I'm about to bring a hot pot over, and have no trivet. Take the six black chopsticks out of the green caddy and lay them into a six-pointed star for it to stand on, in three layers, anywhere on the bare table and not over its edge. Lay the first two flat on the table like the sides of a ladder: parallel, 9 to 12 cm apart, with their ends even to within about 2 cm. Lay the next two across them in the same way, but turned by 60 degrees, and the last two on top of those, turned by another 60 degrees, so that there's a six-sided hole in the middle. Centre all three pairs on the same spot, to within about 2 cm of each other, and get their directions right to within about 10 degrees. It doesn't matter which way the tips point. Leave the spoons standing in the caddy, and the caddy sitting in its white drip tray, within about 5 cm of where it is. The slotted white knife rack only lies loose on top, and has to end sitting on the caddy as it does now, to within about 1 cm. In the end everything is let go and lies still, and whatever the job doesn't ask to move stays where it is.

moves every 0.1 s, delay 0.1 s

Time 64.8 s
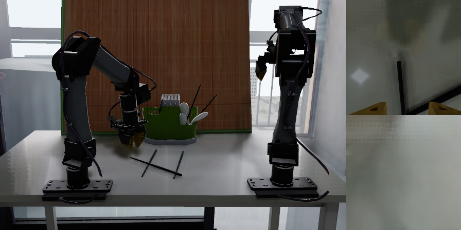C515 R594550556498590544600502500093 L465607542507600506572491569027

L495485521523520506500
L496488523525520506500
L499487527527521505500
L501486529528521505500
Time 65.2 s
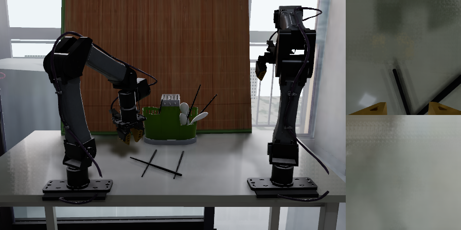C515 R594550556498590544600502500093 L463605543504598521584485552027

L503484531529520504500
L505483532529520504500
L506481532530520504500
L507479533531520504500
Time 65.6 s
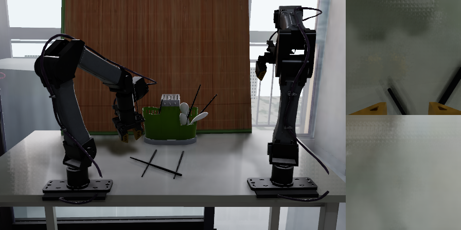C515 R594550556498590544600502500093 L462604547506592538593481531027

L508478532531520504500
L509476532532520504500
L511474532532519504500
L512471531533519503500
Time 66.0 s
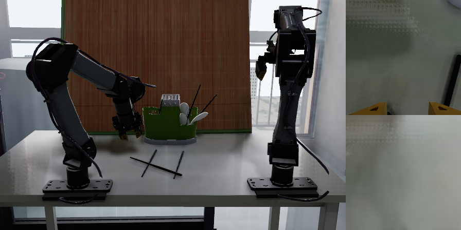C515 R594550556498590544600502500093 L463603551512583554598481508027

L513469531533519503500
L513466529534519503500
L513464529534518503500
L513462528535518502500
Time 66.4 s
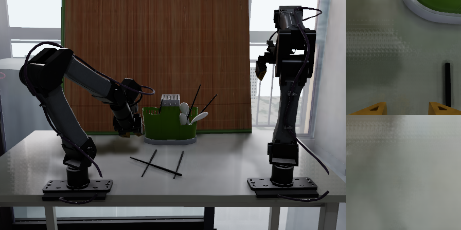C515 R594550556498590544600502500093 L464601554519574565598486488027

L514461526535518502500
L515459524535518501500
L515457522535518500500
L516454521535518500500
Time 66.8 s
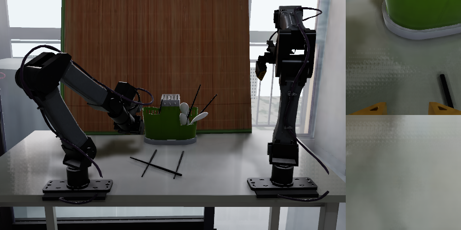C515 R594550556498590544600502500093 L467599557528558576594498466027

L517452518536519500500
L517451516536519500500
L516450514536519500500
L516450511536519500500
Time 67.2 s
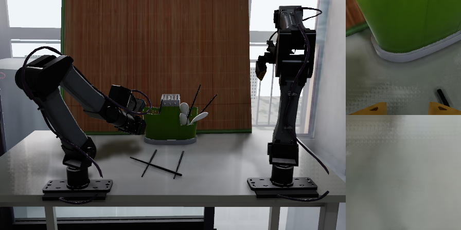C515 R594550556498590544600502500093 L469595559539546580588509453027

L517451509536519501500
L517453506536519501500
L517453504536519502500
L516451502537519501500
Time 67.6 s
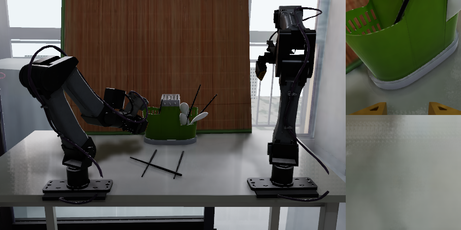C515 R594550556498590544600502500093 L473591560553529580576526441027

L517449502538519501500
L517450500538519502500
L518453502534516501500
L517456503529512499500
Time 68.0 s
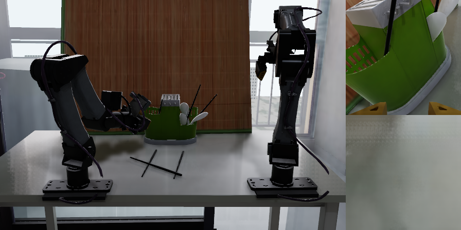C515 R594550556498590544600502500093 L477586561565515575564543436027

L514459505524508498500
L512459507522506496500
L512457508521505496500
L512460509520505496500
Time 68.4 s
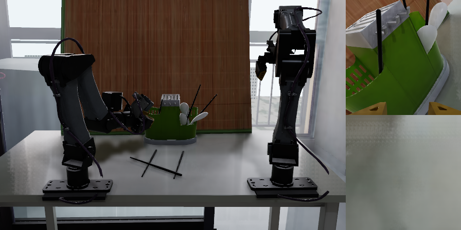C515 R594550556498590544600502500093 L480585562569511571559549436027

L511461508519504496500
L510463508518504496500
L507465505516503495500
L506466503515503495500
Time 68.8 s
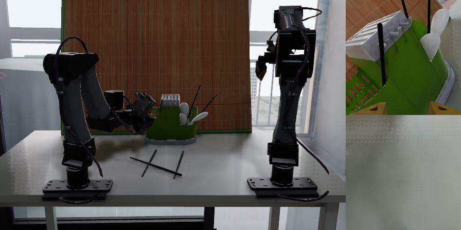C515 R594550556498590544600502500093 L482583564570508571557553437027

L505467502514502495500
L505468502514502495500
L504468502514502495500
L504468502514502495500
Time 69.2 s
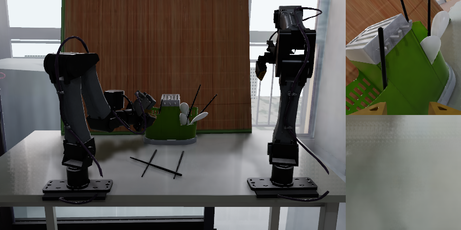C515 R594550556498590544600502500093 L482582564571507570557554438027

L504471502512502495500
L503477501510501496500
L501484500507501497500
L500490499505500498500
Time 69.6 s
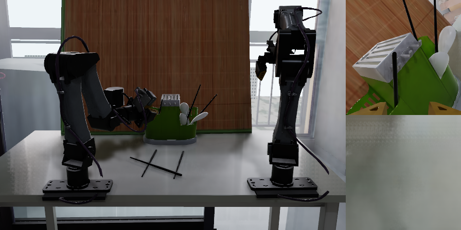C515 R594550556498590544600502500093 L483577565572500570557557441027

L500494500
hold
hold
L500502500
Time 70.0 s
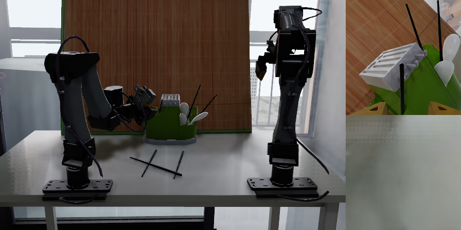C515 R594550556498590544600502500093 L483574565572495569558558443027

L500502500
L499502500
L499502501
L499502501
L499502501
L499502501
L499502501
L505501507
L511499513
L514497516
L511496515
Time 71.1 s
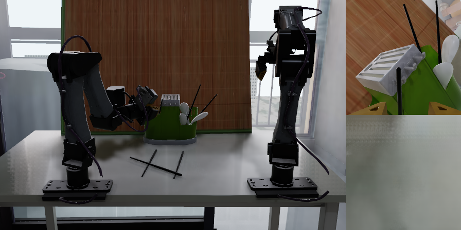C515 R594550556498590544600502500093 L487574567573495568557558442027

L508498513500499500500
L506501511
L505501510
L505500509
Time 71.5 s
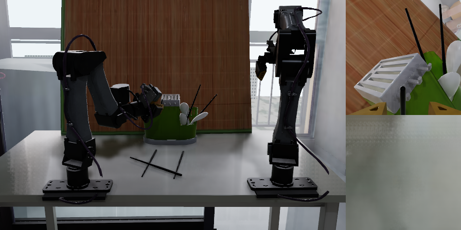C515 R594550556498590544600502500093 L489573570574495567557558442027

L505499509
L505500509
L503501507
L502503506
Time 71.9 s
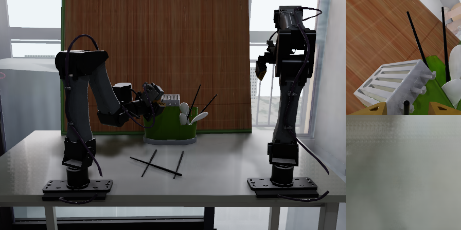C515 R594550556498590544600502500093 L491572572574494567557559443027

L500504504
L500504503
L500504503
L499504503
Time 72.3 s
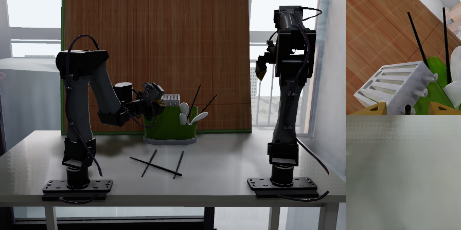C515 R594550556498590544600502500093 L491572572573494568558558443027

L499504503
L499503502
L500502501
hold
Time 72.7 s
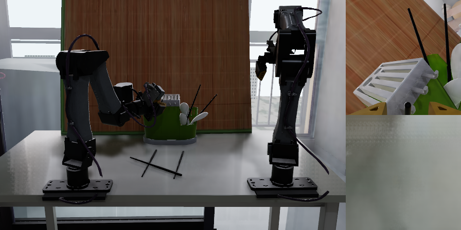C515 R594550556498590544600502500093 L491573573573495568558558443027

hold
hold
hold
L500499500501500500473
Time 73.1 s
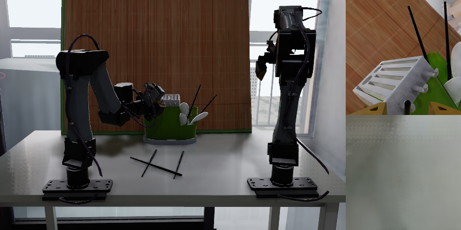C515 R594550556498590544600502500093 L491573573573496569558558443027

L500499500501500500473
L500499500501500500490
L500500500500500500495
L500500500500500500495
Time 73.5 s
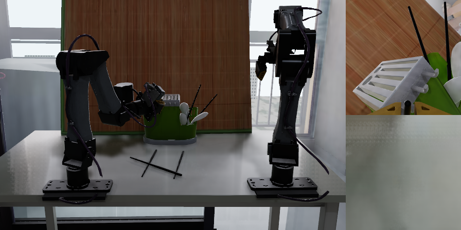C515 R594550556498590544600502500093 L491573573573496569558558443005

L500500500500500500495
L499494496501502499495
L497488492501504499495
L495476487501506499495
L494465481501509499495
L493454472501512499495
L492452468499513500495
L495454460497515503495
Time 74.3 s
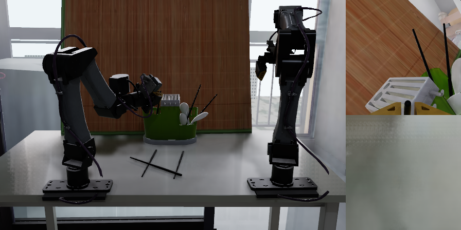C515 R594550556498590544600502500093 L489559567577491563554560441005

L496459455495515507495
L501467453493514511495
L505476454492512515495
L513485453491510520495
